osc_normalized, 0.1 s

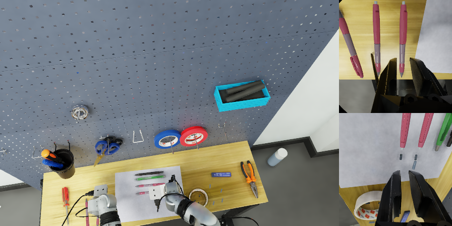R 310 -65 43, 24 -2 -97, 96 14 24, 12. L 237 204 40, 4 0 -100, 13 -99 0, 19. Camera 73 -33 1132, 49 -3 -87, -5 -100 1

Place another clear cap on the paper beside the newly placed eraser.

[0.002, -0.061, 0.011, -0.031, -0.008, 0.104, 0.59, 0.000, 0.000, 0.000, 0.000, 0.000, 0.000, 0.52]
